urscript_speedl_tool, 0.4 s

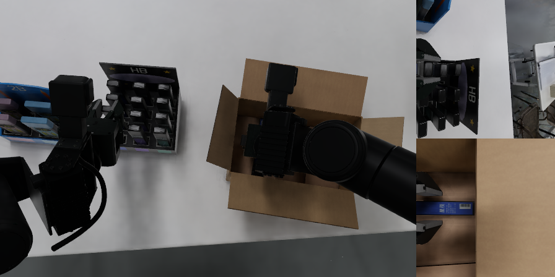R 108 765 172, 3 98 19, 99 0 -16, 35. L -166 653 206, 5 70 71, 100 1 -7, 23. Camera 803, 0 97 24, 100 0 0

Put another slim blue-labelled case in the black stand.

speedl(in_tool([-0.005, 0.001, 0.028, 0.00, 0.00, 0.00]), a=5) # right
rq_move(172) # right
speedl(in_tool([-0.017, 0.000, 0.017, 0.00, 0.00, 0.00]), a=5) # left
rq_move(230) # left
